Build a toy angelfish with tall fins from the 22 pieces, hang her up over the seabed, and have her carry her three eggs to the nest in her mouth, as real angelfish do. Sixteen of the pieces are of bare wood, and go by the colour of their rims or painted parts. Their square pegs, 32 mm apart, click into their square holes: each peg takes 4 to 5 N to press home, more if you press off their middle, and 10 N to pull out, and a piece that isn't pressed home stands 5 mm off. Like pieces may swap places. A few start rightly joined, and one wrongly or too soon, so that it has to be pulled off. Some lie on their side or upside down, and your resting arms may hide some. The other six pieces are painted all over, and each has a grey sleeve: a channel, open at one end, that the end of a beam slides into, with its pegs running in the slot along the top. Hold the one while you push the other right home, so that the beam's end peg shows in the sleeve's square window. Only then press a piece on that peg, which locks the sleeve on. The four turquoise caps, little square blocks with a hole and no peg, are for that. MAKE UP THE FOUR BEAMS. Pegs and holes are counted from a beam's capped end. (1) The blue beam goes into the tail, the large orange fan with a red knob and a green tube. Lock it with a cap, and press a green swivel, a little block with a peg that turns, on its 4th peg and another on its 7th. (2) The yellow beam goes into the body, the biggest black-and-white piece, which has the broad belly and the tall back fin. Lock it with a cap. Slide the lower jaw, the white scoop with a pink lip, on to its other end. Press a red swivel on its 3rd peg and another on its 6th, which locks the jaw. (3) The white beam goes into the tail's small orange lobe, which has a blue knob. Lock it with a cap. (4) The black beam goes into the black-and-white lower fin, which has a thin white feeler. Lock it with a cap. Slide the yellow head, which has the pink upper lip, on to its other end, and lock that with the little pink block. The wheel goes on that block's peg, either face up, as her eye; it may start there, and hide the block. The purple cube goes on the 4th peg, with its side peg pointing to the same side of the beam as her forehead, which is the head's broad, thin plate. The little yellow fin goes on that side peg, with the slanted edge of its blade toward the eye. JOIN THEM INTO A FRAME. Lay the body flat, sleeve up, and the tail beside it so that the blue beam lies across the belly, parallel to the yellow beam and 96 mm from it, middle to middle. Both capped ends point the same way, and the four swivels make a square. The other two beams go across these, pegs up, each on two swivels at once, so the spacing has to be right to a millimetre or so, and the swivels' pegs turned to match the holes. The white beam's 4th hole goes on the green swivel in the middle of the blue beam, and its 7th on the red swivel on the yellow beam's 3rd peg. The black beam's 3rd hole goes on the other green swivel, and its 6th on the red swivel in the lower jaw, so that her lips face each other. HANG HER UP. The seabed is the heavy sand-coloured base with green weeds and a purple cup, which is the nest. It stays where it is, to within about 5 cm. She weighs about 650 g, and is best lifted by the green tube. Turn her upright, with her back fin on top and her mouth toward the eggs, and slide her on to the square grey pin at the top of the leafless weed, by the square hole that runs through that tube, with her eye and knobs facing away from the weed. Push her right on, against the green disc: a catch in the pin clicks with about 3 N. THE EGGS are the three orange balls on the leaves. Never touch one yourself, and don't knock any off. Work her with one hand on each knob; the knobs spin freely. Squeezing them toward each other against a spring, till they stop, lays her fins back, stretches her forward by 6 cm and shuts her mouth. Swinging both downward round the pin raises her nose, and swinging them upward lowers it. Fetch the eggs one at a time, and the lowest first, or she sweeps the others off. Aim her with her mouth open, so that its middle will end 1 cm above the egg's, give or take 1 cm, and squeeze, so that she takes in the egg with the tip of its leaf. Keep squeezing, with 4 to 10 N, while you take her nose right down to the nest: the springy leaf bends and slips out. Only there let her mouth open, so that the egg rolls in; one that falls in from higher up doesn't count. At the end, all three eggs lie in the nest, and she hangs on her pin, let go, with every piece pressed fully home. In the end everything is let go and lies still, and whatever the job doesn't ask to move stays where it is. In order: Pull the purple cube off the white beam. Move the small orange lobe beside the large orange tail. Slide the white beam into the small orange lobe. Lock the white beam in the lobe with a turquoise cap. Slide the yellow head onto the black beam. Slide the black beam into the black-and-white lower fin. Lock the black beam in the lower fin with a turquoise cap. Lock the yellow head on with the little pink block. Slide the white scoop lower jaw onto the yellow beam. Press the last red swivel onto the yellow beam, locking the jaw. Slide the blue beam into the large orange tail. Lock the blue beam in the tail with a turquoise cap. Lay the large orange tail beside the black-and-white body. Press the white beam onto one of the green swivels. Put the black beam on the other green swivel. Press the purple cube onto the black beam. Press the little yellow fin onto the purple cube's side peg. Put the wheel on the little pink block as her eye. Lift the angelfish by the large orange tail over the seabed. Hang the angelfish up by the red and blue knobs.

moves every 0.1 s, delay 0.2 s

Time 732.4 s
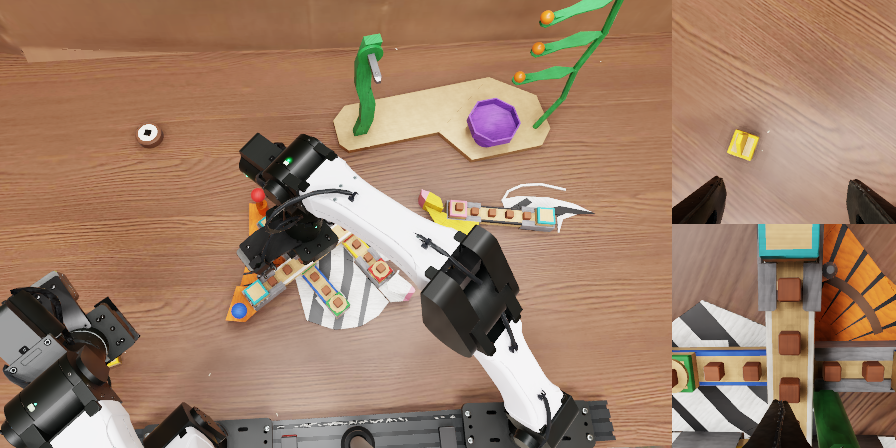C570 R480699312486597482437506578000 L410679280467585541577499563060

R498489501
R498490501
R498490501
R499491501
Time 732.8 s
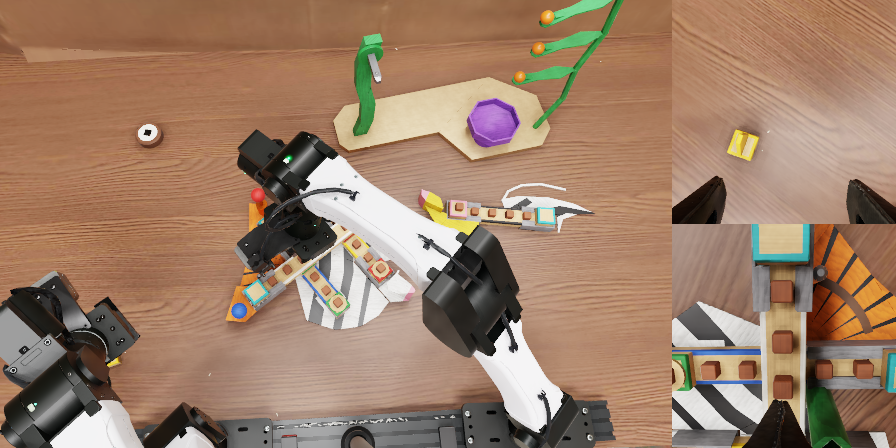C570 R479698312486597483437505578000 L410679280467585541577499563060

R499491500
R499491500
R499491501
R499491500
R499491501
R499492501
R499492501
R499492501
R499492501
R499485501
R499479500
R498482501
R498489501
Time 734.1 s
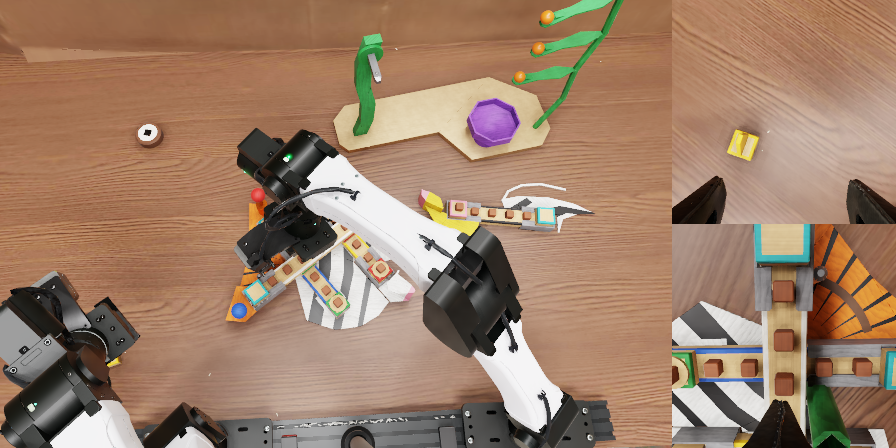C570 R480695312486597483437505578000 L410679280467585541577499563060

R499494500
R499495500
R499495500
R499495500
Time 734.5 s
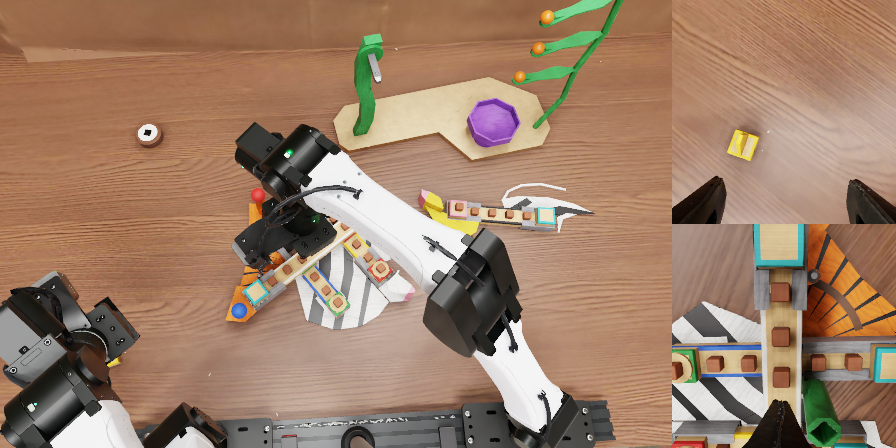C570 R479694313485597483437504578000 L410679280467585541577499563060

R500496500
R500496500
R500496500
R500496500
R500496500
R500496500
R500496500
R499496500
R499496500
R499497500
R500498500
R500498500
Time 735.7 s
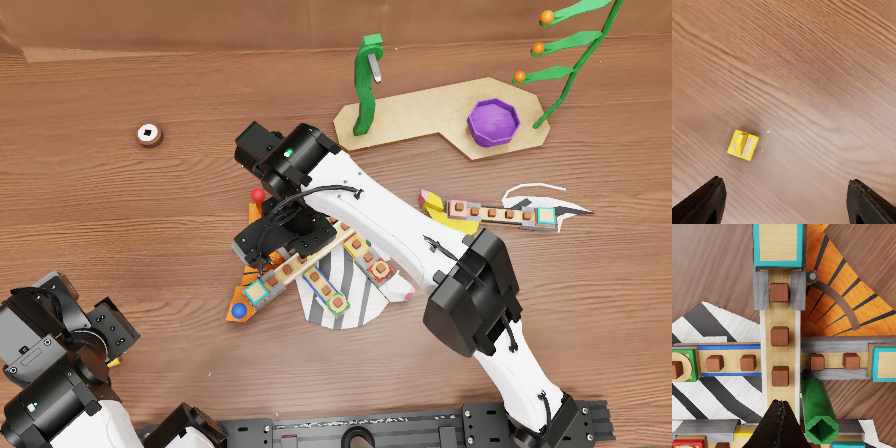C570 R479693313485597483437503578000 L410679280467585541577499563060

R500498500
R500498500
R500498500
R500498499
R500498499
R500498499
R500498500
R501483500503502505540
R501468501506505509540
R509451501507508510538
R516443503506511510516
R531453506502512506508
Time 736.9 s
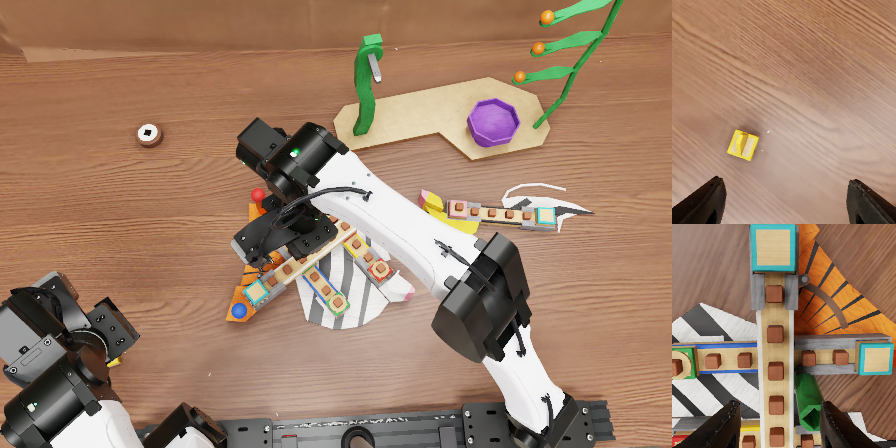C570 R479681313475596491439491579051 L410679280467585541577499563060

R546465511499514501500
R550483514498513499500
R547495514498511499500
R545503510498509499500
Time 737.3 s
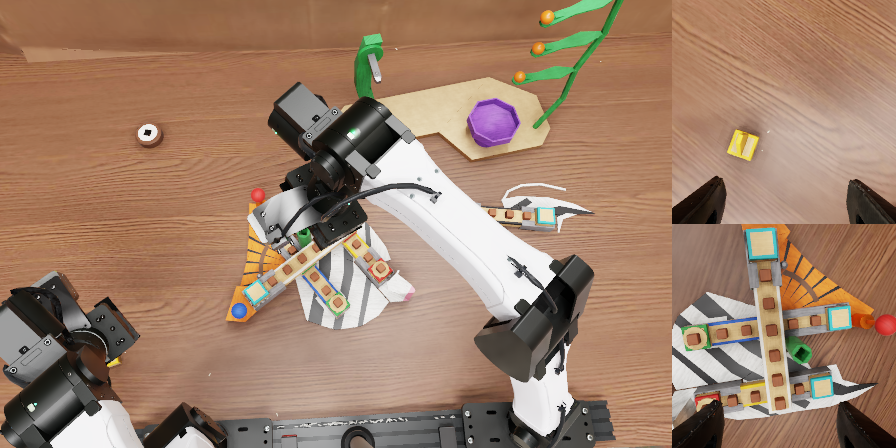C570 R492668317470595497450487586055 L410679280467585541577499563060

R544507510498508499500
R543507510499507499500
R543506510499507499500
R543506510499506500500
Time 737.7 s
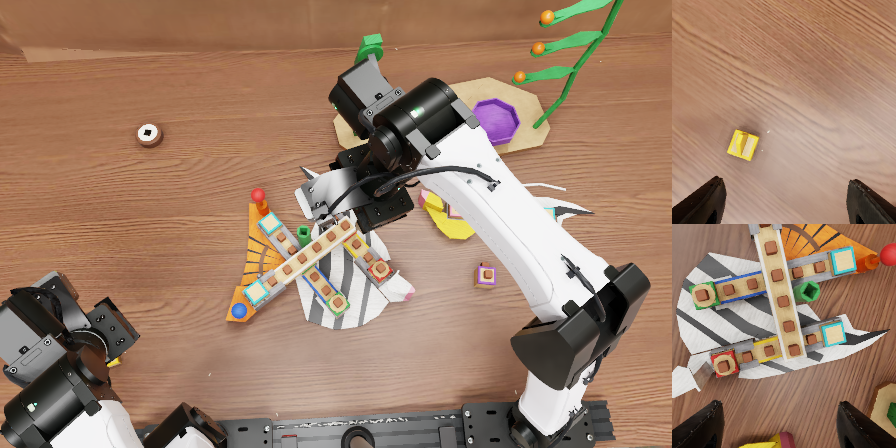C570 R505668320471596499458488590055 L410679280467585541577499563060

R543506510500506500500
R543507510500506500500
R543506510499506499500
R542506510499506499500
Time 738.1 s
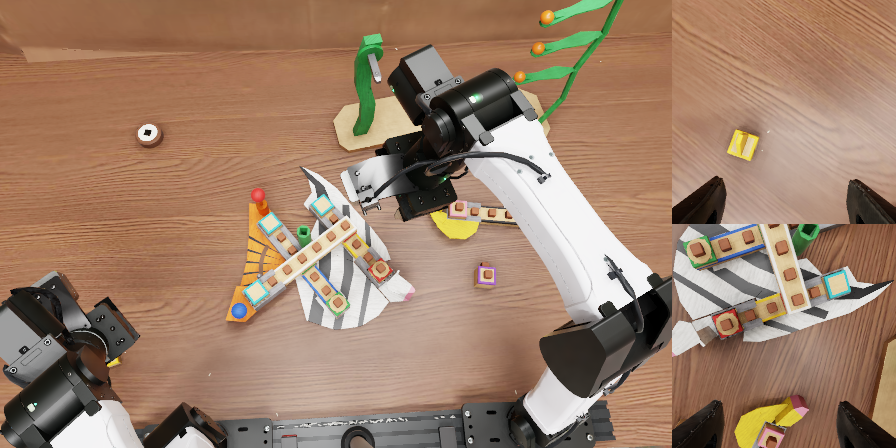C570 R520667325471596503466487593055 L410679280467585541577499563060

R543508509499506499500
R544508507498506499500
R544507507498506499500
R543507506498506500500
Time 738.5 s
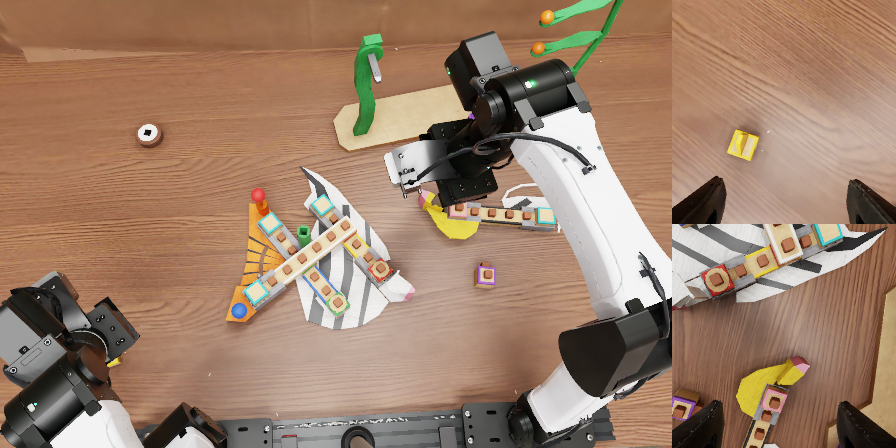C570 R534667330472596507475486596055 L410679280467585541577499563060

R543508506498505500500
R543509505497505500500
R543510505497505499500
R539518506497506500500
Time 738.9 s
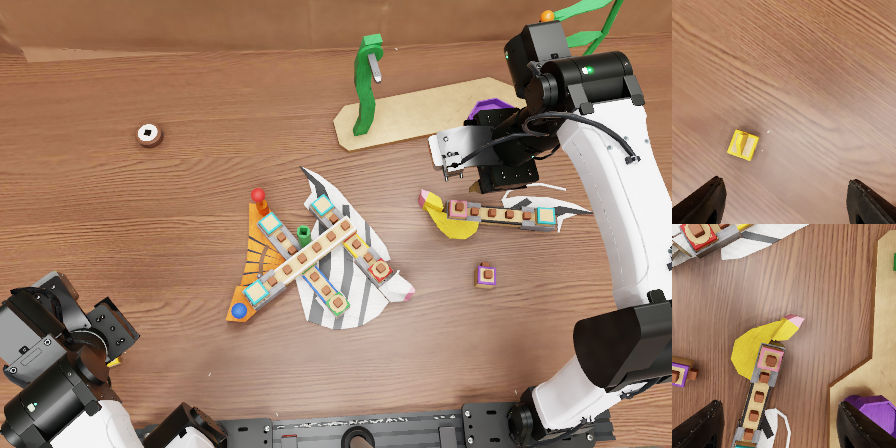C570 R548667335473596511483484597055 L410679280467585541577499563060

R537526508497506500500
R535533507496506500500
R526544504495506501500
R518553501495506501500
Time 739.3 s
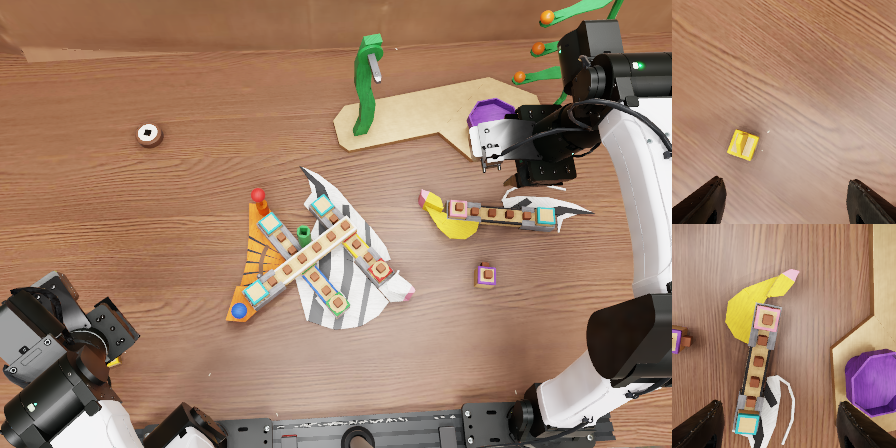C570 R561669338475596514490483598055 L410679280467585541577499563060

R512558498493506502500
R507556495494508502500
R505556494494509503500
R502555491493510503500
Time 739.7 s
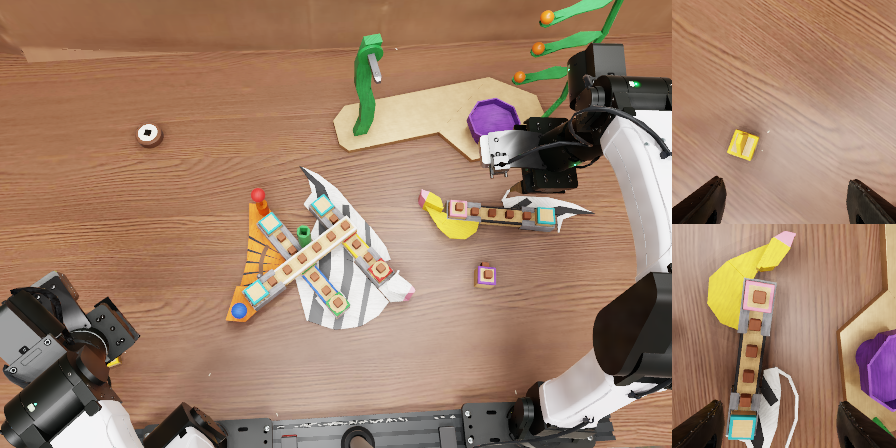C570 R566683341475595517494481598055 L410679280467585541577499563060

R502550491491510503500
R502546491489509502500
R502545492488509502500
R502540491489507502500
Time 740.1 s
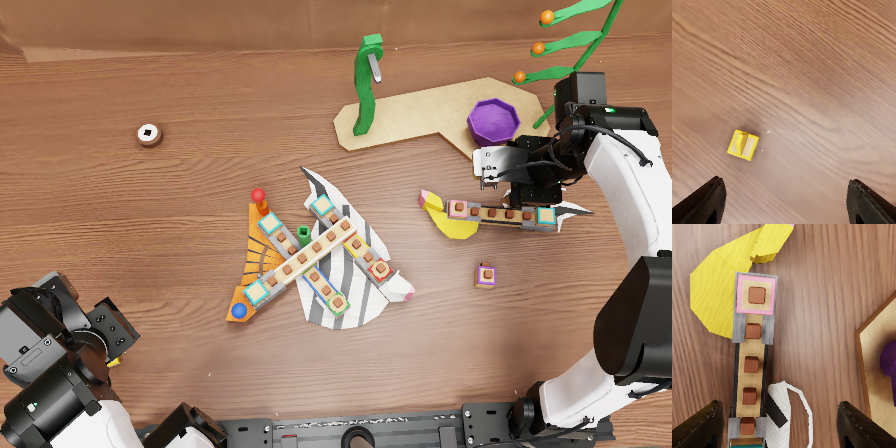C570 R566696341475595516502484599055 L410679280467585541577499563060

R502537490488506501500
R502533491488505501500
R502533492488504501500
R503527493490504500500
